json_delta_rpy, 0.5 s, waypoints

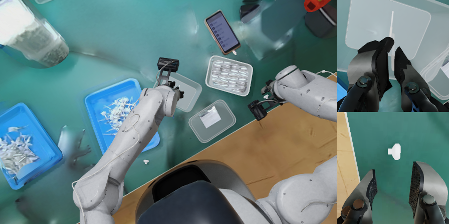R 243 -474 50, 0 0 -100, 99 10 0, 36. L 424 -158 105, 16 -33 -93, -61 -78 17, 1. Camera 260 -40 1360, 8 -5 -100, -48 -88 0

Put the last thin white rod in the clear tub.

{"right": {"position": {"x": 0.1, "y": 0.0, "z": 0.1}}, "left": {"position": {"x": 4.1, "y": -13.9, "z": -5.1}, "rotation": {"roll": -0.8, "pitch": -0.1, "yaw": 0.2}}}
